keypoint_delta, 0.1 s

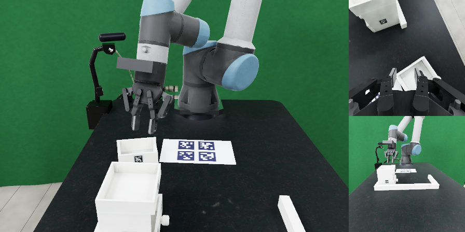R -76 324 645, -13 95 -28, -91 -1 41, 36. Camera 444, 0 42 91, 100 0 0

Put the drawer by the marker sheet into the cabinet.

R481508537521500505505500486
